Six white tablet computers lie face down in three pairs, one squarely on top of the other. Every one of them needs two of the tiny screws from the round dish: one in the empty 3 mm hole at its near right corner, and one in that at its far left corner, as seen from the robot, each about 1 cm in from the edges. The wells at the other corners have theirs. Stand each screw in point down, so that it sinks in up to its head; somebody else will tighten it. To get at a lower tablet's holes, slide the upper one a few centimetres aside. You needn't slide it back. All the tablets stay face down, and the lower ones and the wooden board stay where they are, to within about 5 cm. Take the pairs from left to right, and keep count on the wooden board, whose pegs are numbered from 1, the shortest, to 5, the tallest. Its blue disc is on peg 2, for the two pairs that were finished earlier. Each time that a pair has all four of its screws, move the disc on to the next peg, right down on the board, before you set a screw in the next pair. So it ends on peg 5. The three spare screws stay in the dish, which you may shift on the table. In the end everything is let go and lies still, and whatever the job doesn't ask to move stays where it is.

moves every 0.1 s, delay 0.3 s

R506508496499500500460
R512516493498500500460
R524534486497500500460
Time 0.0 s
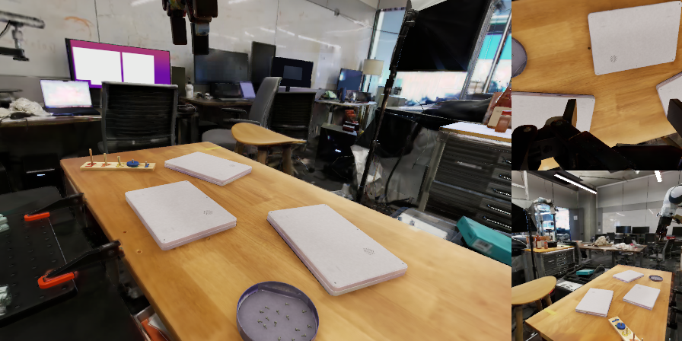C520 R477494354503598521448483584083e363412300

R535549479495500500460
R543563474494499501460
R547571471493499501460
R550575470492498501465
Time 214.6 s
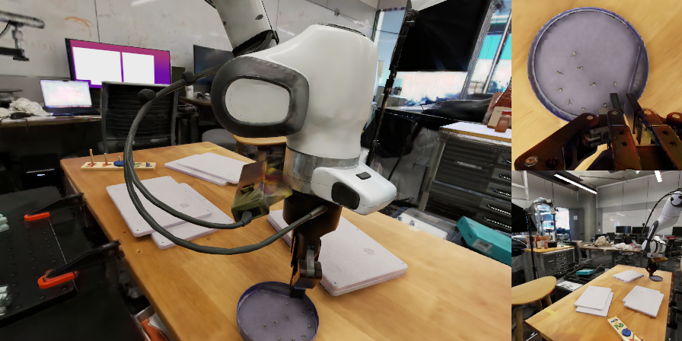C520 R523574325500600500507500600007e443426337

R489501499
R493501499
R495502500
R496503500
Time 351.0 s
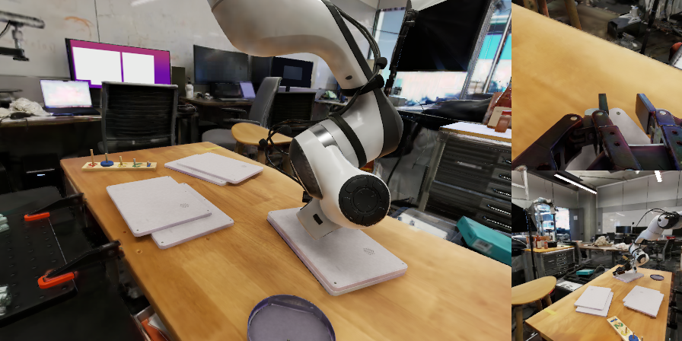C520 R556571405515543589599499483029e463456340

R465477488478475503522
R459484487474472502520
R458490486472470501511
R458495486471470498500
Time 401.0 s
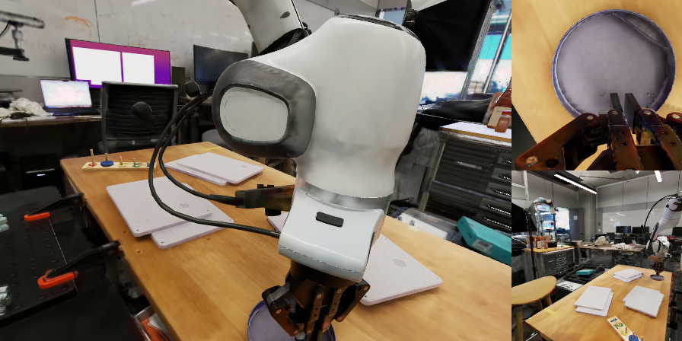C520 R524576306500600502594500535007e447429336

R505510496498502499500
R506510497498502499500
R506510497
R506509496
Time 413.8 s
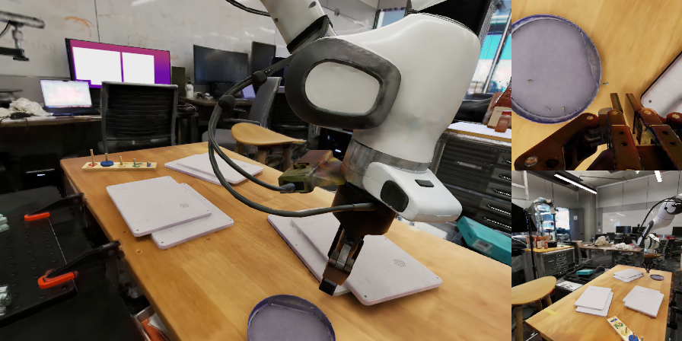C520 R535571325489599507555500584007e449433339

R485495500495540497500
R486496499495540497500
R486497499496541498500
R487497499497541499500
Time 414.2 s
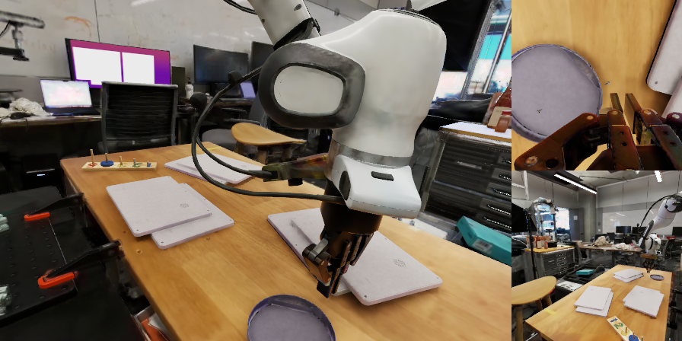C520 R534571324497600504585500553007e447431342

R488499499498541500500
R489501497499541500500
R490504497499539501500
R490506496499538501500
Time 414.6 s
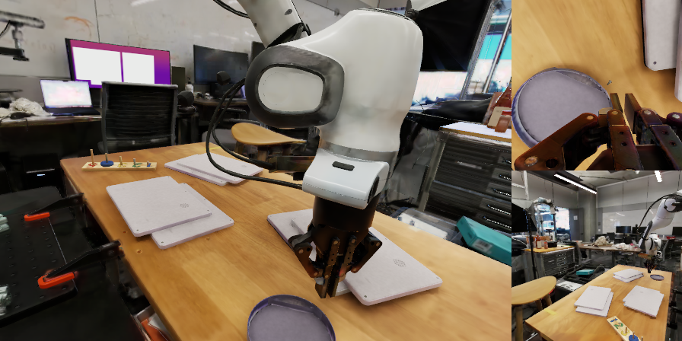C520 R533570323500600501599500514007e445431346

R490508498500531501500
R491509500500525501500
R491507501500516501500
R492504501500508501500
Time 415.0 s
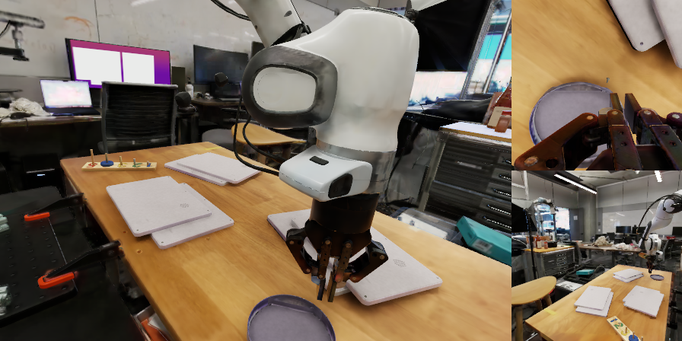C520 R533571321501600500597499475007e445432349

R493502502500504501500
R494500503
R494500503
R494500504
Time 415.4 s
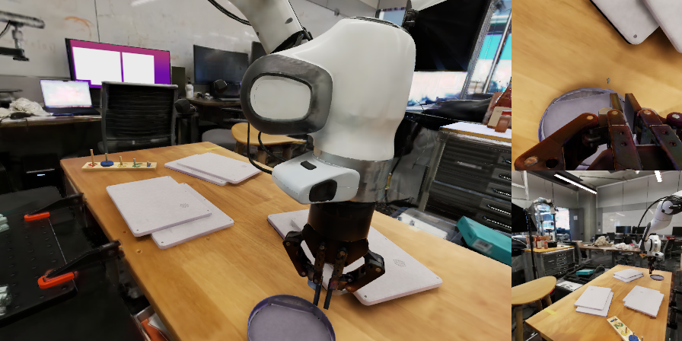C520 R532573320501600500593499462007e446433350

R494501503
R494501502
R495500501
R497499500
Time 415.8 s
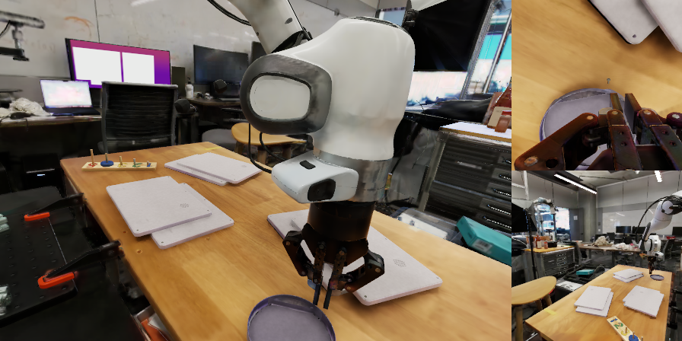C520 R531573321501600500592499461007e445433351

hold
hold
hold
R500499501
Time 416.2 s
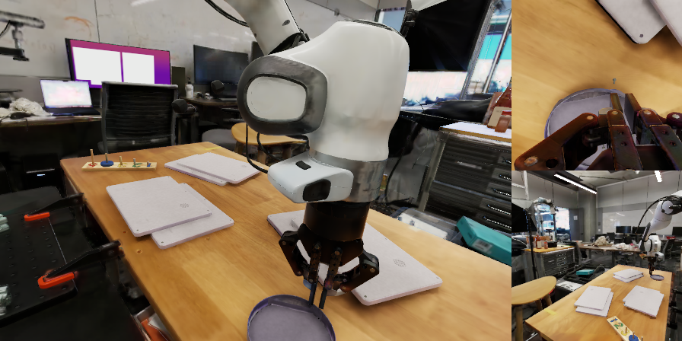C520 R530573321500600500592500461007e445433351

R500499502
R500499501
R500499501
R500499502
R500499501
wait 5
R500501506
R501501511
R503502515
R504504517
R505506514
R505508510
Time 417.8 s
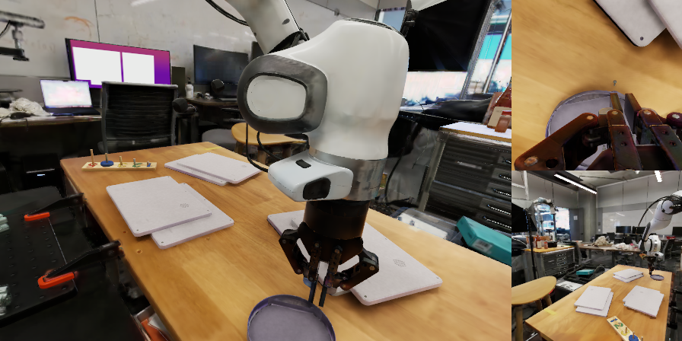C520 R530573323500600501592500462007e445433351

R506508505
R507509501
R507510499
R507511498
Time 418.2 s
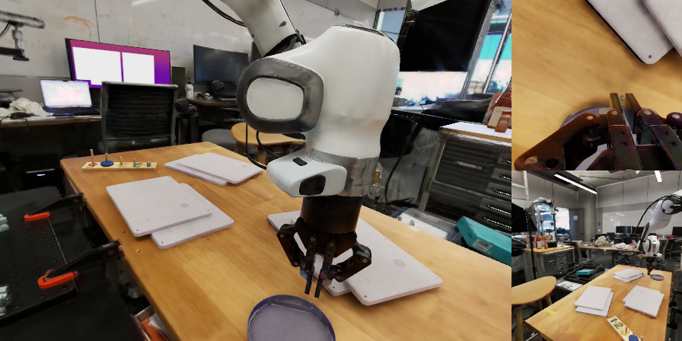C520 R530574327500600502592501462007e444433352

R507512497
R508513497
R508513496
R509513496
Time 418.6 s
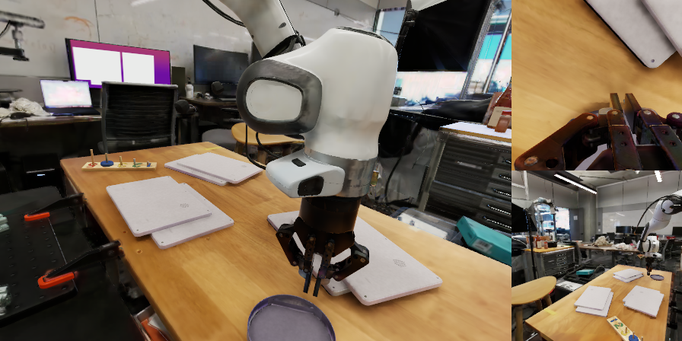C520 R530575327500600502592501462007e445433353

R510512495
R511512495
R512511495
R512511495
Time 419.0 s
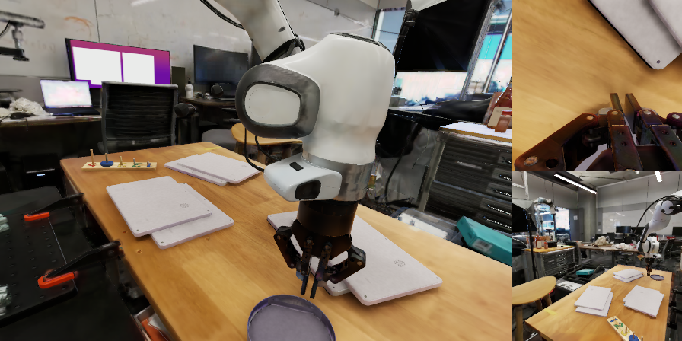C520 R529576328499600502592502461007e445433353

R512511495
R512510495
R512510494
R512510494
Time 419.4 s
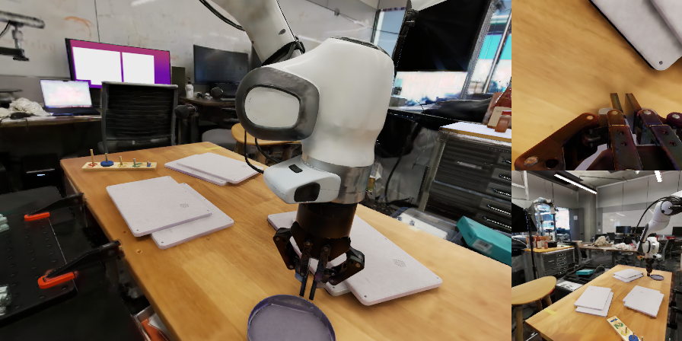C520 R529577328499600502592502461007e445434353

R512510494
R510510495
R507508497
R504506498
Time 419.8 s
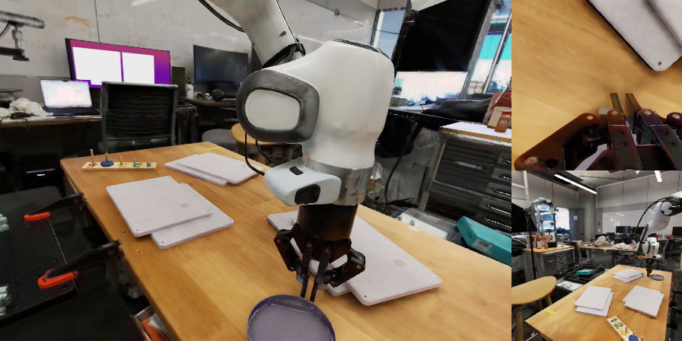C520 R530577328499600502592501461007e446435353

R502503500
hold
R501502500
R501503500
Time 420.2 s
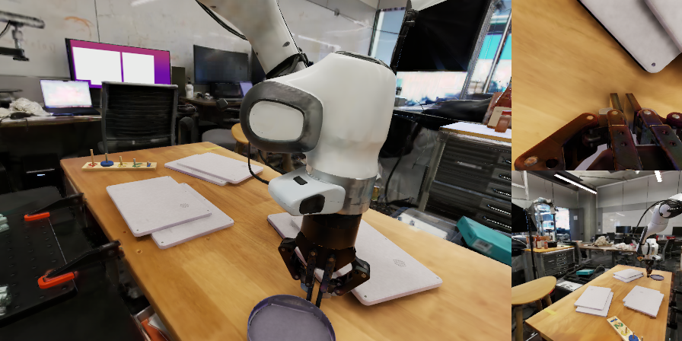C520 R531580326500600500592500461007e448437353

R500503500
R500503500
R499503500
R499503500
R499503500
R499503500
R499503500
R499503500
R499503500499499501492
R499503500499499501492
R499503499499499501494
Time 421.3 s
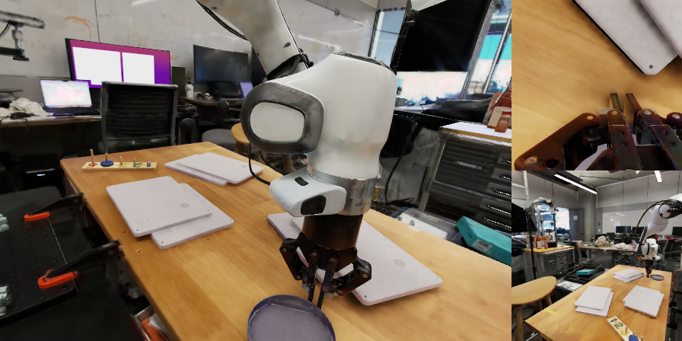C520 R532580327500600501592500461007e448438353

R498503499
R498503499
R498503499
R498503499
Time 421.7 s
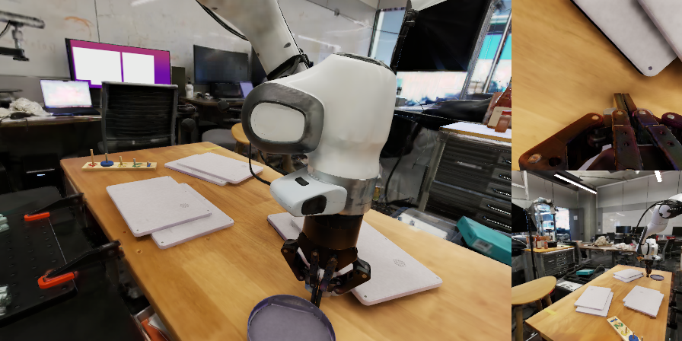C520 R532580327501600501592500461000e448438353

R498503499
R498503499
R498503499
R498501499
R498499499
R498497499
R498494499
R498494499
R498493499
R498488499
R498483499
R498481499499493501500
R497478500499487501500
R496478502500476501500
R496478504500468501500
R495479505501462501500
R494480506501459501500
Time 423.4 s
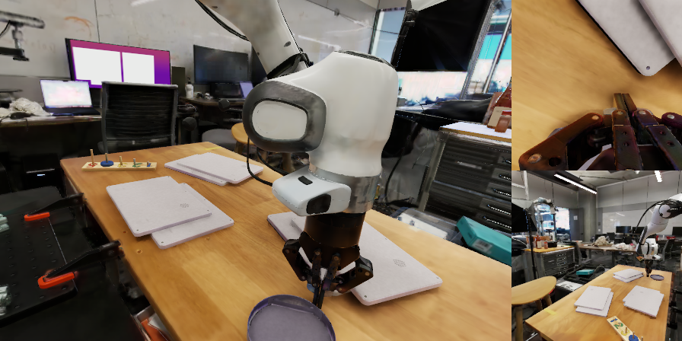C520 R533579326501600499596499471000e448437353

R494481505503458502500
R494482504503457501500
R494482503505457502500
R494482503506456503500
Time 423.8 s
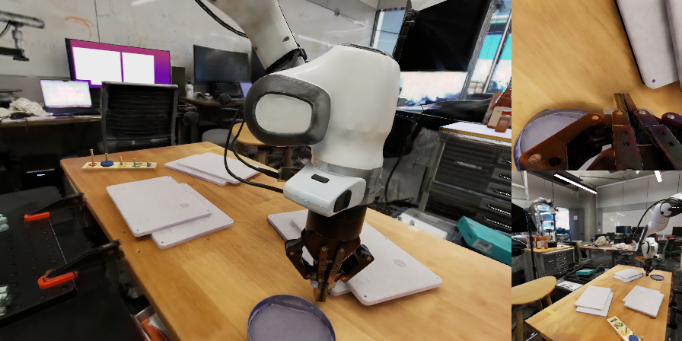C520 R533577328500600500599500511000e448436351

R494482504506456504500
R494482504506456505500
R495483504506456507500
R495483504506456508500
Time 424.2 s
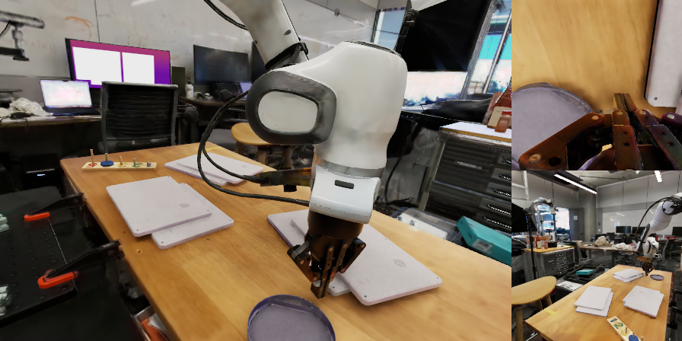C520 R533577329498600504585500552000e448434346

R496484503506457509500
R497485502505457509500
R497488500503457510500
R498491499501457511500
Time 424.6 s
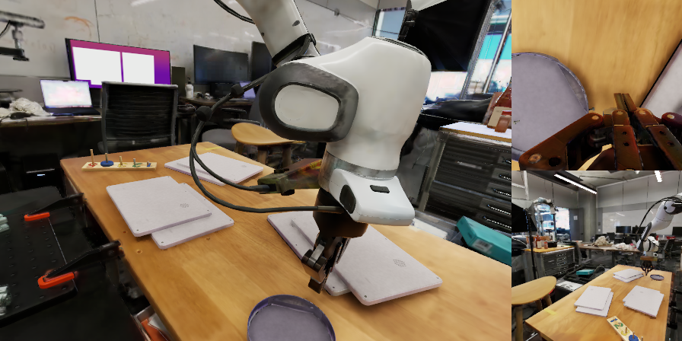C520 R532575331489599508555499584000e450434341

R499493499500457512500
R500494498498457512500
R501494496497457512500
R501494495496457512500
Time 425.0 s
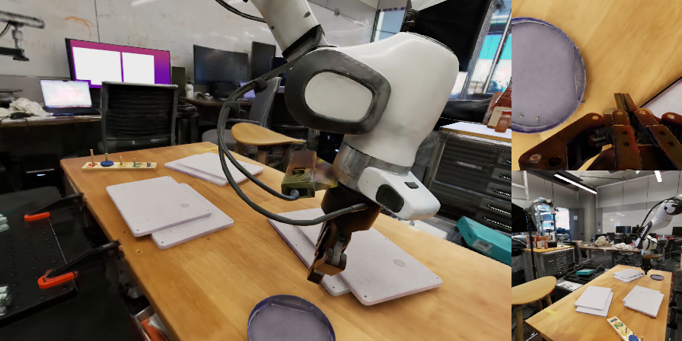C520 R531573333478597505514498599000e452436339

R501493494494457512500
R502492494493458512500
R502491494491458512500
R503490494489457511500
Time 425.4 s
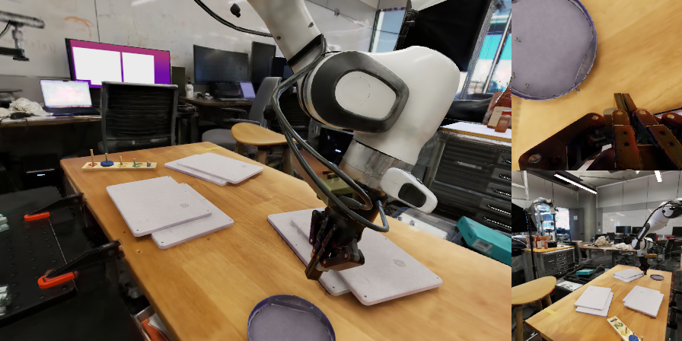C520 R531574334468595493471497596000e455440341

R503489494487457510500
R503489494486457509500
R503487494485458508500
R503486494484458507500
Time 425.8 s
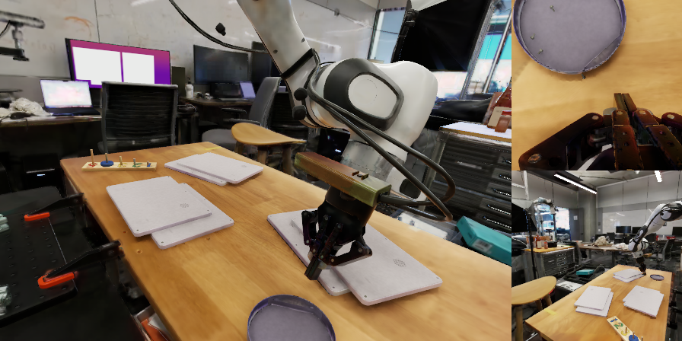C520 R531575334466590473433497574000e456444345

R503486493484458505500
R503486492484458503500
R502486492484458501500
R500484492484458500500
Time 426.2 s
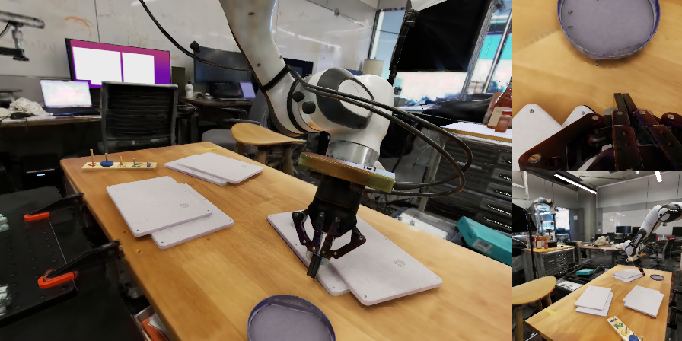C520 R532575336476584451408497540000e454446352

R499481493484458498500
R497478494484458497500
R496477496486459496500
R495477497487461494500
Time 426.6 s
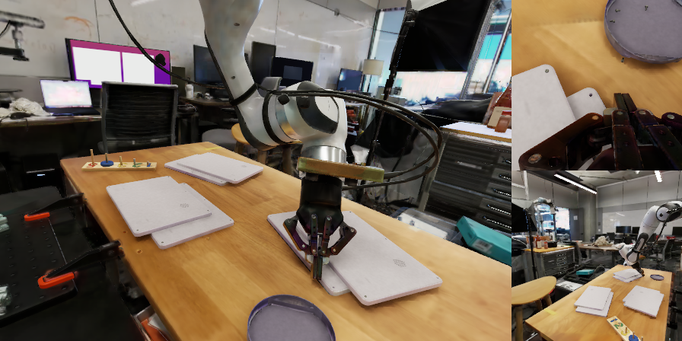C520 R534577336500575434400499498000e450445359

R493478498490468494500
R492479498492474494500e475476507
R493479498496484495500e481479501
R495480498499491495500
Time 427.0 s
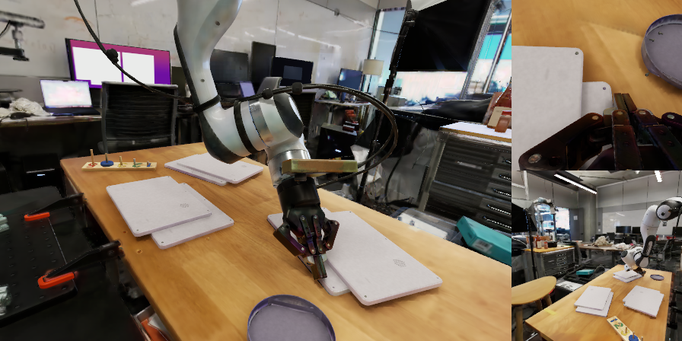C520 R536576336531564430410497457000e445442364

R497479498501496495500
R499479498501498495500
R499480498501499496500
R498481499501499496500
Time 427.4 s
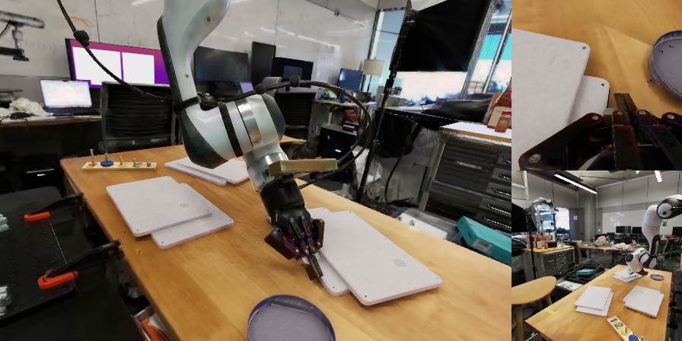C520 R534576336541561432416496446000e442440366

R497484499501500497500
R497489500
R498494500
hold
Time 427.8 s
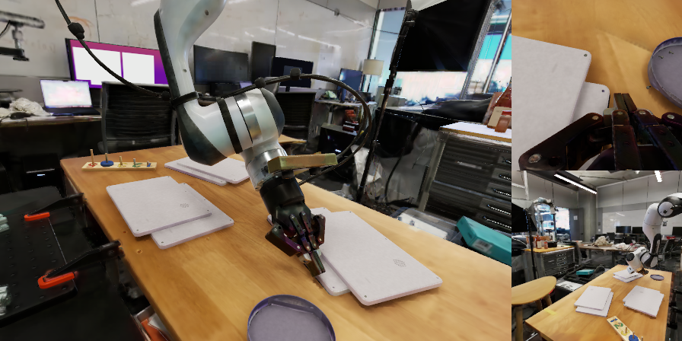C520 R535572336543560433417498445000e441438366

hold
R502502499
R502502499
R502502499
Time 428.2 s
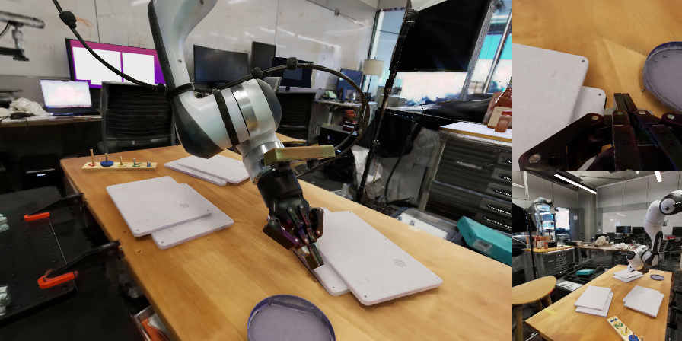C520 R533570336543561433416500445000e439436365

R502502499
R502502499
R502502500
R502502500
R502502500
R503502500
R503501500
R503501501
R503500501
hold
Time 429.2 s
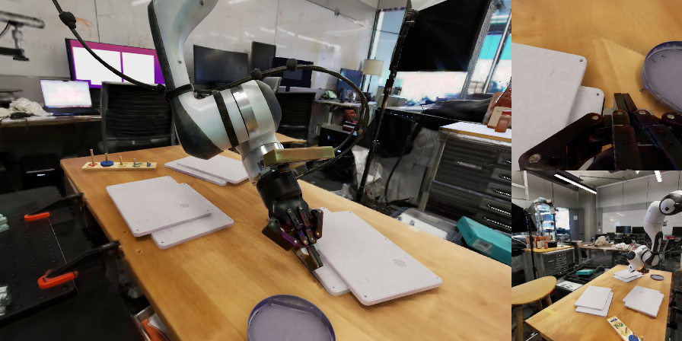C520 R533571335543561433416499445000e439436365

hold
hold
hold
hold
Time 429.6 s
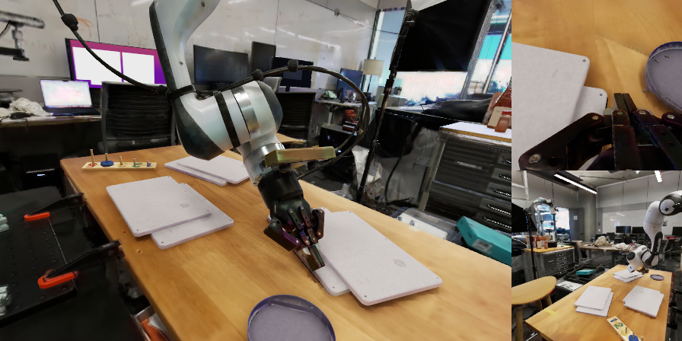C520 R534571336544560433417499445000e440436365

R499498498502505501514
R498496498505510503508
R497496498510519505505
R497495499513525508500
R496494500516530508500
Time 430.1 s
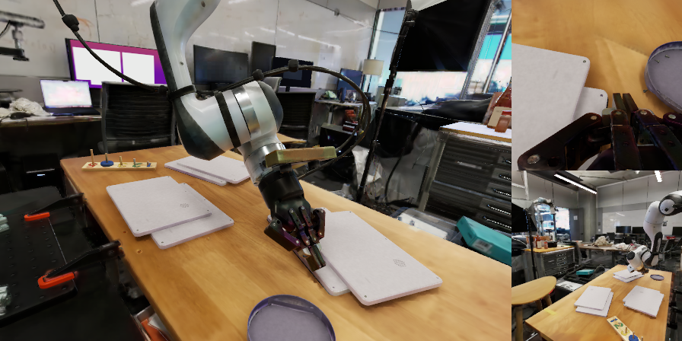C520 R534571335541561433415501448011e441436364

R496493500519532508500
R496494501520534506500
R495495501520534505500
R495496503520535503500
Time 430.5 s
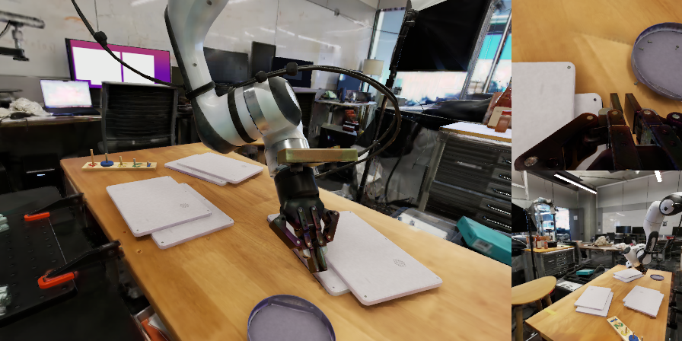C520 R534571334518573434403502476007e444436359

R494497504520535501500
R494497505519536499500
R494498505518536498500
R494497506516537496500
